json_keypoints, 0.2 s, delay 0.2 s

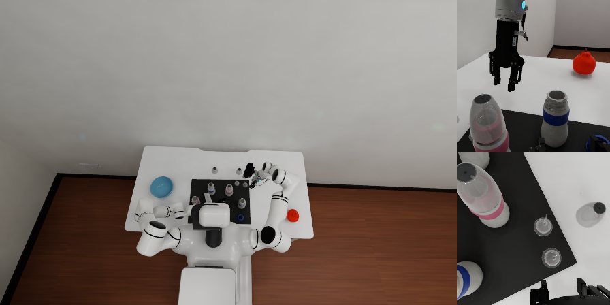R 403 -209 77, 9 20 -98, 93 -37 1, 43. L 249 -61 89, 24 -85 -47, -96 -28 0, 61. Camera -120 -47 1480, 47 0 -88, 1 -100 1
{"right": {"points": [392.6, -233.4, 194.4, 373.6, -197.7, 77.2, 432.2, -221.1, 77.5]}, "left": {"points": [219.8, 40.5, 145.9, 210.2, -72.5, 89.6, 288.0, -50.0, 89.3]}}

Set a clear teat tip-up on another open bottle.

{"right": {"points": [404.2, -203.2, 163.7, 385.3, -167.5, 46.5, 443.5, -190.7, 46.8]}, "left": {"points": [219.6, 40.6, 145.8, 209.8, -72.7, 89.6, 288.3, -49.8, 89.3]}}
